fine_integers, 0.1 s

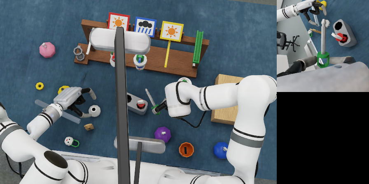R 253 -38 185, -24 72 -66, 57 -45 -69, 25, tips -1 94 124, -16 117 151, -14 79 81, -30 80 71, -46 83 61. L 267 211 60, -15 -85 -51, 98 -7 -17, 62, tips 3 79 136, 19 135 150, 18 80 81, 34 81 71, 54 79 71. Camera -4 -1 1354, 26 3 -97, 11 -99 0
25324,-3759,18496,-21358,-8184,-494,2527,-118,9423,12444,-1616,11656,15052,-1394,7923,8088,-3039,7980,7074,-4590,8304,6116,26733,21143,6028,16226,16671,-10987,6186,287,7904,13593,1874,13523,15015,1792,7976,8149,3352,8080,7058,5437,7912,7076

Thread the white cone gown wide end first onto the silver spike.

25331,-3764,18493,-21349,-8188,-498,0,-118,9420,12451,-1617,11638,15047,-1393,7925,8085,-3039,7980,7074,-4590,8304,6115,26551,22141,5132,16625,16784,-9816,6813,285,7910,13589,1878,13493,15013,1792,7976,8149,3352,8080,7058,5437,7912,7075
